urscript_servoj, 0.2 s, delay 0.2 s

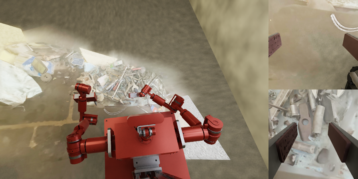R joints 153 -108 -148 -36 31 64 48, 506 11 62, 43 18 -89, 7 -98 -17, 45. L joints -122 -87 104 -109 -15 142 -21, 385 410 222, -5 1 -100, -1 -100 -1, 94. Camera -113 49 1395, 45 -3 -89, -11 -99 -2
servoj([2.6664, -1.8890, -2.5901, -0.6229, 0.5426, 1.1228, 0.8352]) # right
rq_move(132) # right
servoj([-2.1247, -1.5268, 1.8150, -1.9070, -0.2606, 2.4735, -0.3690]) # left
rq_move(0) # left

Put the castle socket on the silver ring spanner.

servoj([2.6745, -1.9275, -2.5933, -0.5117, 0.5381, 1.0633, 0.8333]) # right
rq_move(179) # right
